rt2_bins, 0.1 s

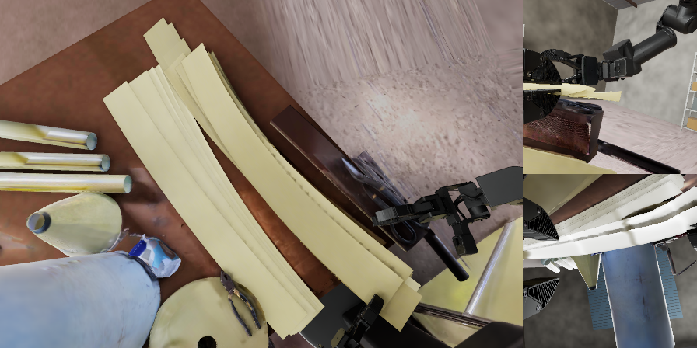R 250 -72 190, 34 94 -10, 21 3 98, 43. L 83 47 177, 34 -94 -5, -17 -1 -98, 5. Camera 365 220 970, 18 -11 -98, -51 -86 0

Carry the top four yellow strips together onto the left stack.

0 128 128 128 128 128 128 153 129 128 132 128 129 128 255
